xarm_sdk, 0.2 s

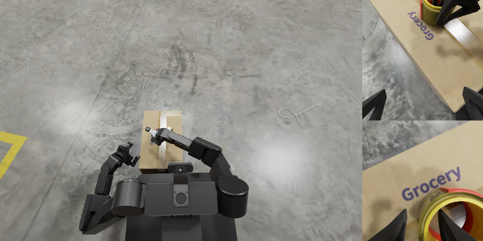R 433 167 224, 19 42 -89, 90 -44 -1, 39. L 318 299 274, 52 -38 -77, -59 -81 0, 99. Camera -89 4 1489, 46 -1 -89, -2 -100 0
right.set_servo_cartesian([433.3, 166.9, 223.8, -179.5, -27.4, 63.9])
right.set_gripper_position(332)
left.set_servo_cartesian([317.5, 299.2, 273.6, 179.9, -39.9, -35.8])
left.set_gripper_position(842)

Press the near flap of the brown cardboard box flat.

right.set_servo_cartesian([431.1, 171.6, 224.1, -180.1, -27.2, 64.6])
right.set_gripper_position(409)
left.set_servo_cartesian([317.5, 299.1, 273.4, 179.9, -39.8, -35.8])
left.set_gripper_position(841)
